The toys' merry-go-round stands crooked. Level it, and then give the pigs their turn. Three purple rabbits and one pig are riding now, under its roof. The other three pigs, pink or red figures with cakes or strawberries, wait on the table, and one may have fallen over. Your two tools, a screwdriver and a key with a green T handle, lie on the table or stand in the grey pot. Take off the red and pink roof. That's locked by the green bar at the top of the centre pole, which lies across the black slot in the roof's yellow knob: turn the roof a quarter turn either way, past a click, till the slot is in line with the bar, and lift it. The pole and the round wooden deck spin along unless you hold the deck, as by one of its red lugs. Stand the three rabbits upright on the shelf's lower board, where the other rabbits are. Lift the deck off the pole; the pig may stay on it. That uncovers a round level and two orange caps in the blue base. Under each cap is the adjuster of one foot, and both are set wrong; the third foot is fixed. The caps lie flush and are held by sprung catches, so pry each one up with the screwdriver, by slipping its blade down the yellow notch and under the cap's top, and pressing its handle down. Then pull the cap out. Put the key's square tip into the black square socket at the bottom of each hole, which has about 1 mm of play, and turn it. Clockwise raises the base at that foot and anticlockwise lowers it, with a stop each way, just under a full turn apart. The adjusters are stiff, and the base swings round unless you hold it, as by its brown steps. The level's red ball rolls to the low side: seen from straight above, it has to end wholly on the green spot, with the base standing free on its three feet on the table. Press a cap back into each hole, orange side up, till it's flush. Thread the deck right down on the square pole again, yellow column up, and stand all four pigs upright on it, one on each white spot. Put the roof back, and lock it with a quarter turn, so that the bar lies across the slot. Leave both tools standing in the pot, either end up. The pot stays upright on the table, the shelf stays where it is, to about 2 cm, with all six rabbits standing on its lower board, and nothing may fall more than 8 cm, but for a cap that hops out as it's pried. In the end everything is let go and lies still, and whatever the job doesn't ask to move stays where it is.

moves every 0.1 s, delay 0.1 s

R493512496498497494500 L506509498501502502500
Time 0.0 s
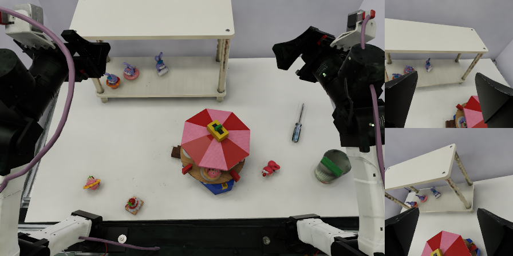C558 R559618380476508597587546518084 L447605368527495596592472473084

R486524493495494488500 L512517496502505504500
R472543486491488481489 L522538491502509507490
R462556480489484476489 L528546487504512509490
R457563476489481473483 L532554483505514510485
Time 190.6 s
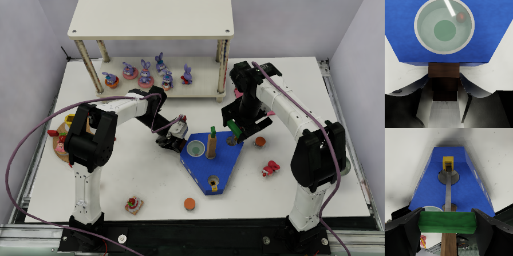C558 R535702373497600506553507416066 L491728373575557466457503410032

R500485500499496500490
R500491501499496500490
R501496500498496500490
R501499499498496500490
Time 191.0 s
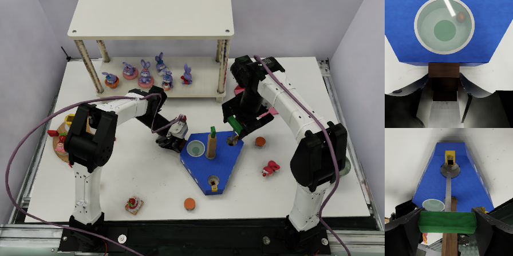C558 R535698373497600507553507416066 L491728373575557466457503410032

R501500500498496500490
R500499500499496500490
R500499501499496500490
R500499501499497500490
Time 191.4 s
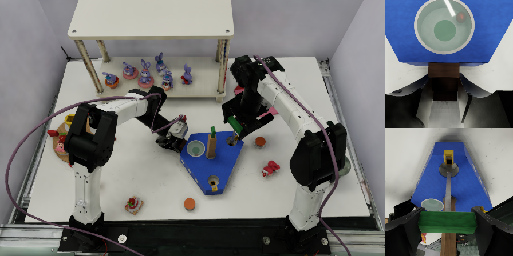C558 R535698373497600506554506416066 L491728373575557466457503410032

hold
hold
hold
hold
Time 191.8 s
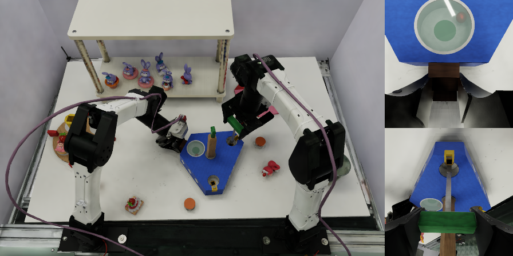C558 R535698373497600505556505418066 L491728373575557466457503410032

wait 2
R500489500503499503490
R501478500505497506490
R502471496507492506490
R504467491509487504490
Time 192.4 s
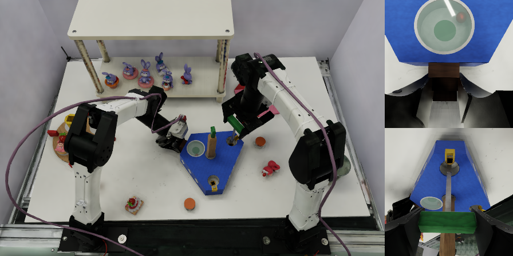C558 R535696374495600506558508419066 L491728373575557466457503410032

R503470482509476502490
R503475477508466499490
R503480473508458498490
R502484471507452496490
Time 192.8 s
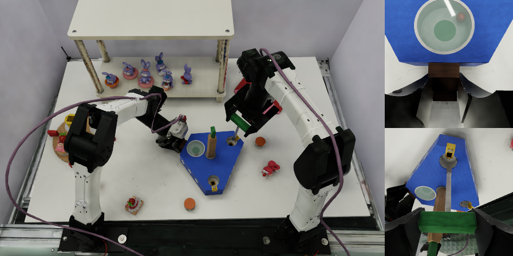C558 R537690370492599510575512435066 L491728373575557466457503410032

R502485469507449496490
R504486468507449496490
R505488469507449495490
R505491469507450495490
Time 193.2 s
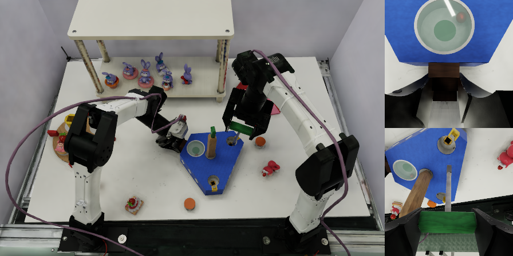C558 R536686363490599511596512477066 L491728373575557466457503410032

R503494470506450494490
R501496472506450494490
R498497475506450494490
R496498477507450493490
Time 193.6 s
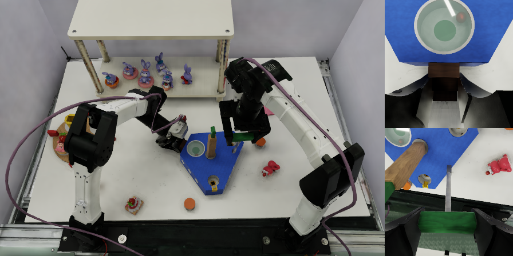C558 R534685355489599509597509524066 L491728373575557466457503410032

R494499479507451493490
R493499480507451493490
R492500481506451493490
R492501482506451493490
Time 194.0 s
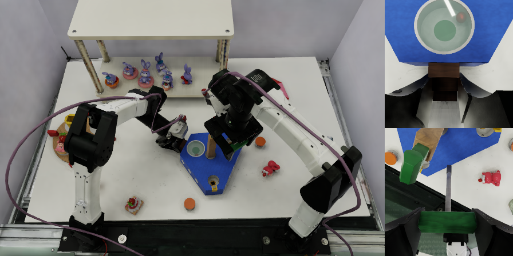C558 R529685348490599508575502566066 L491728373575557466457503410032

R491501483506451493490
R491502484506451493490
R490502486506451493490
R489503487506451493490
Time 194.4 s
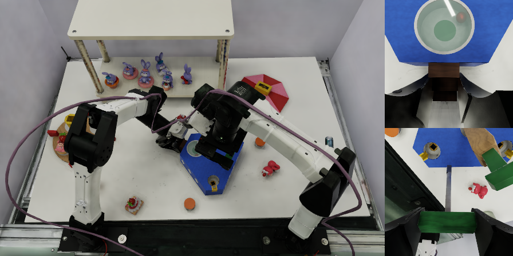C558 R524686342492599507536497593066 L491728373575557466457503410032

R488503490506453494490
R487505492505454494490
R484506496505459495490
R482507499505463496490
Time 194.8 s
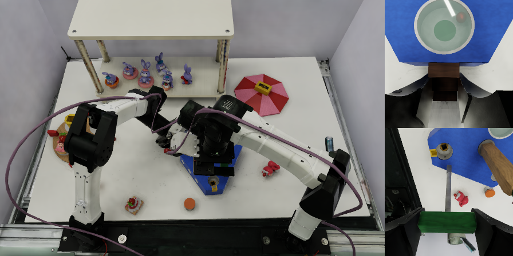C558 R519686338494600506492493599066 L491728373575557466457503410032

R482513501506472500490
R483519502507479503490
R492522500506487504490
R500518497505493505490
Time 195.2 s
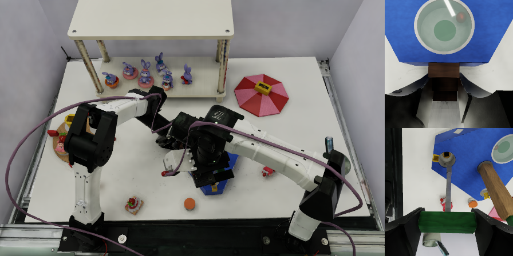C558 R516692337496600506469493595066 L491728373575557466457503410032

R500506498505497506490
R498499499505498506490
R495497501505499505490
R496499500504499504490
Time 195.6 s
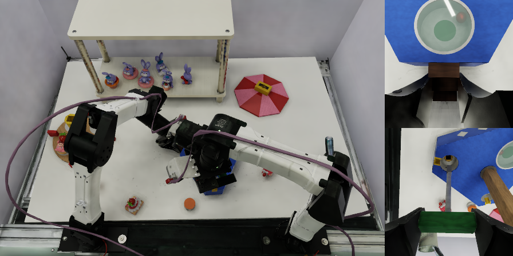C558 R517694336493599508467490594066 L491728373575557466457503410032

R497499500503499503490
R499499499503499503490
R499498499503499502490
R499498500
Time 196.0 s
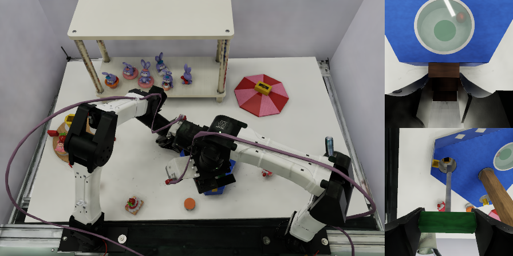C558 R516694336491599510467488594066 L491728373575557466457503410032

hold
hold
hold
hold
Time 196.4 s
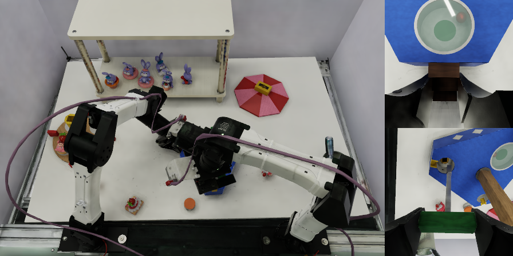C558 R516693336490599511466486593066 L491728373575557466457503410032

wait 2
R500506500498500498490
R499511501497500496490
R498516501496500494490
R497520502496500493490
R497521502496500492490
R498519502496501493490
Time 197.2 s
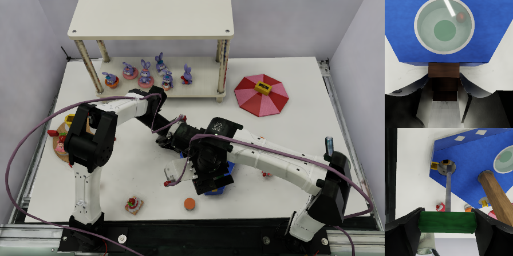C558 R515697337495599509466490593066 L491728373575557466457503410032

R499513501497501495490
R499508501498500497490
R500504501
R500503500
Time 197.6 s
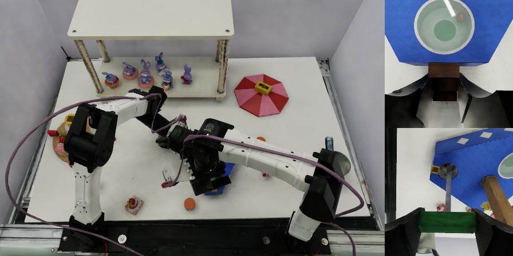C558 R515700337498600507465493594066 L491728373575557466457503410032

R500503500
R501503500
R501503500
R500503500
R500502500
hold
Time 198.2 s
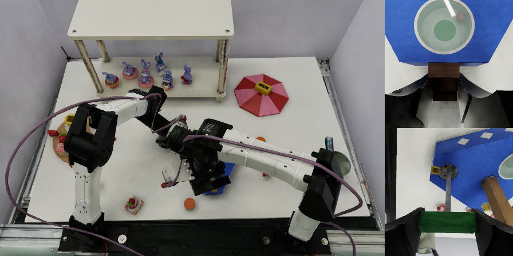C558 R515701337499600507465493594066 L491728373575557466457503410032

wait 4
R501499500
R501499500
hold
hold
hold
R500502500499501499490
R500506500499501498490
R500506500
R499509500498501496490
R499512501498501495490
R499511501498501496490
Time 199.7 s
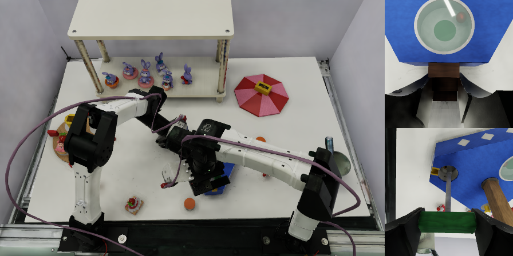C558 R514702337501600506465495594066 L491728373575557466457503410032

R499510501498501496490
R498509501498501497490
R498508501498501497490
R497510502498501497490
